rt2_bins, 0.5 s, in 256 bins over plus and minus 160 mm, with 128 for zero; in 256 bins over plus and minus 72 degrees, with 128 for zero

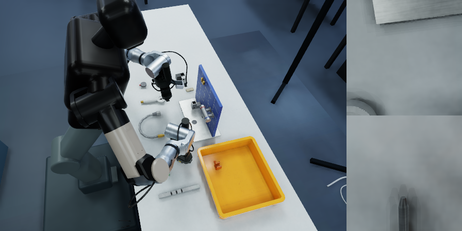R 257 -232 15, 1 0 -100, 72 -69 1, 11. L 279 127 95, 16 0 -99, -14 -99 -2, 36. Camera 92 -727 1114, 15 57 -81, 97 -26 0

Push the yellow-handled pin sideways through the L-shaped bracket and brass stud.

0 129 152 150 128 128 116 255 128 128 128 128 128 128 85
